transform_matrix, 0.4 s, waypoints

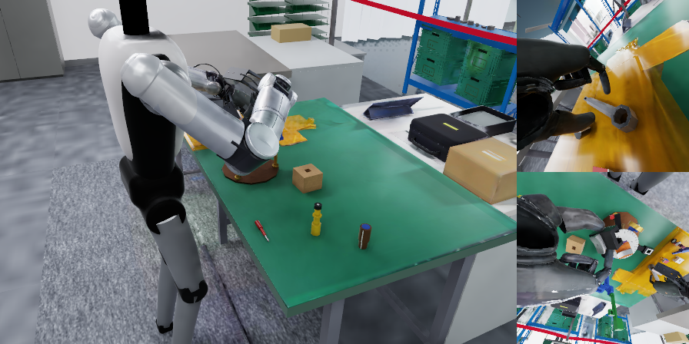R 352 -51 259, -36 34 -87, 70 71 -1, 29, tips 70 133 65, 40 134 143, 26 99 68, 2 107 72, -20 113 68. L 502 341 52, 9 14 -99, -84 54 0, 40, tips 54 -121 96, 5 -136 149, -8 -97 68, -29 -99 69, -49 -97 67. Camera -161 -1176 768, 38 77 -51, 90 -44 0
right matrix: -0.620 0.699 -0.356 0.352 0.612 0.715 0.338 -0.051 0.491 -0.009 -0.871 0.259; gripper: 0.029; thumb: 0.070 0.133 0.065; index: 0.040 0.134 0.143; middle: 0.026 0.099 0.068; ring: 0.002 0.107 0.072; little: -0.020 0.113 0.068
left matrix: -0.532 -0.841 0.093 0.502 -0.829 0.540 0.142 0.341 -0.170 -0.001 -0.985 0.052; gripper: 0.040; thumb: 0.054 -0.121 0.096; index: 0.005 -0.136 0.149; middle: -0.008 -0.097 0.068; ring: -0.029 -0.099 0.069; little: -0.049 -0.097 0.067

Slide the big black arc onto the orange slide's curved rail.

right matrix: -0.579 0.676 -0.456 0.358 0.533 0.737 0.417 0.018 0.618 -0.002 -0.787 0.229; gripper: 0.000; thumb: 0.070 0.133 0.066; ring: 0.002 0.107 0.071
left matrix: -0.532 -0.842 0.093 0.502 -0.830 0.540 0.142 0.341 -0.169 -0.002 -0.986 0.052; gripper: 0.044; thumb: 0.053 -0.122 0.095
